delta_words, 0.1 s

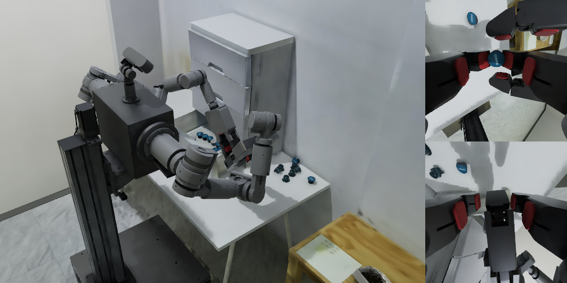R 119 1137 1494, -26 81 53, -87 4 -49, 86. L 123 1152 1488, 40 82 -42, 33 -55 -77, 5. Camera 1316, 0 56 83, 100 0 0

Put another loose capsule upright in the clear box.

R right 1 up 5 near 2 tipaway 0 open 20 L left 5 up 9 away 6 tipaway 0 close 5
